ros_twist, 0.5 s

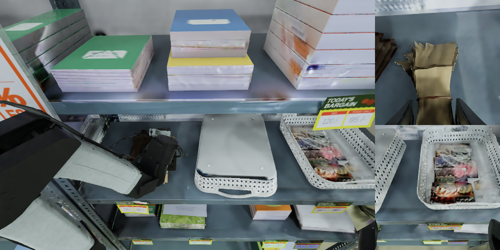R 105 -355 229, 84 3 -54, 1 -100 -4, 98. L 328 175 57, 86 3 -50, 0 -100 -5, 37. Camera -87 74 557, 74 2 -67, 1 -100 -2

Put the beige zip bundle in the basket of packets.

right_twist: {linear: {x: 0.000, y: 0.000, z: 0.000}, angular: {x: 0.00, y: 0.00, z: 0.00}}
right_gripper: {position: 0.098}
left_twist: {linear: {x: 0.007, y: 0.001, z: -0.034}, angular: {x: 0.00, y: 0.07, z: 0.01}}
left_gripper: {position: 0.020}
